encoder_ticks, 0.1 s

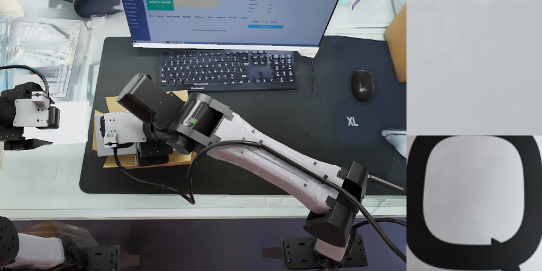R joints 58 112 114 -57 -2 -39, 257 118 226, 27 50 -83, 94 5 33, 92. L joints 17 92 93 -88 26 110, 294 323 211, 16 -41 -90, -98 3 -18, 88. Camera 8 -2 865, 35 -2 -94, -5 -100 1
2711,3320,3342,1397,2025,1599,92,2239,3098,3101,1051,2346,3299,88

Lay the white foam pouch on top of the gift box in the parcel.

2682,3239,3193,1530,1963,1610,51,2239,3098,3101,1051,2346,3299,77
